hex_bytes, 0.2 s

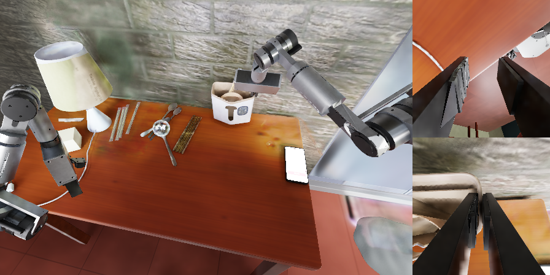R 178 458 645, 16 77 62, 97 0 -25, 6. L -413 535 286, -3 97 -24, 63 -17 -76, 33. Base. Head 6 48. Camera 621, -2 74 67, 100 2 0

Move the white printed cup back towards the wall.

7AD8018718067FE804FFF8008008008008008008F2800800800800800
